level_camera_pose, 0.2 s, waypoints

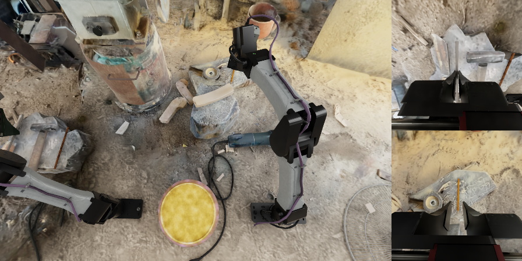R 174 577 528, 14 63 76, 97 7 -23, 29. L -706 592 220, 0 91 41, 100 1 -3, 6. Camera 704, -1 94 35, 100 1 0
R543644382514563576597507477029 L323648305500591541600501497006

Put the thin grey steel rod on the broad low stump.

R543644382514563576597507477030 L324648305501591541600500497000
